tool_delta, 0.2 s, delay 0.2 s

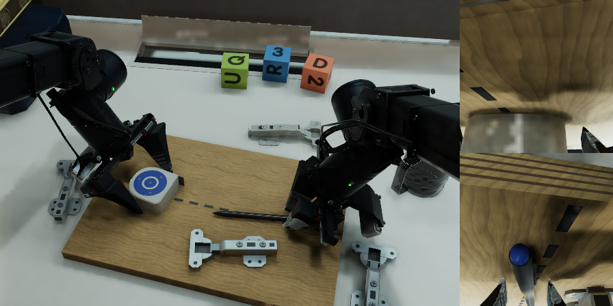R 90 580 421, -50 87 4, -9 -1 -100, 28. L -120 580 472, 52 82 -25, 43 1 90, 84. Camera 613, 0 73 69, 100 0 0

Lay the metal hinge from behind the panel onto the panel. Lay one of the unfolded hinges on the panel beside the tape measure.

R498499494501500500502 L497501495499500501504
